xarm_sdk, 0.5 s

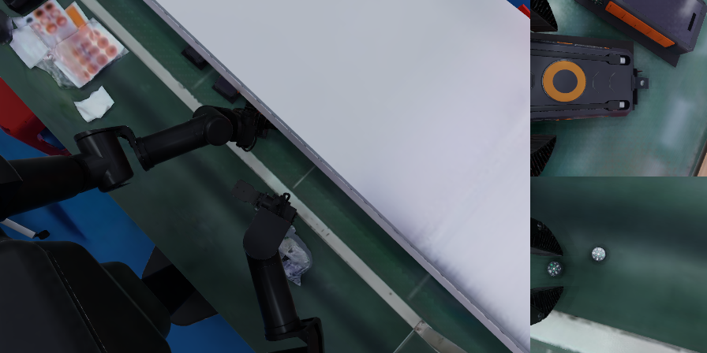R 309 -73 23, 0 0 -100, 97 26 0, 34. L 510 199 3, 44 24 -87, 50 -87 1, 105. Camera 278 -67 944, 10 10 -99, 70 -71 0
right.set_servo_cartesian([308.6, -73.0, 23.0, 179.9, 0.2, 105.2])
right.set_gripper_position(277)
left.set_servo_cartesian([510.5, 198.5, 2.8, 179.5, -29.9, 30.0])
left.set_gripper_position(850)

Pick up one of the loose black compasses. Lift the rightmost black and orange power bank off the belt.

right.set_servo_cartesian([306.7, -72.9, 18.4, 180.2, -0.1, 105.3])
right.set_gripper_position(276)
left.set_servo_cartesian([513.0, 201.6, 0.7, 180.2, -30.2, 29.2])
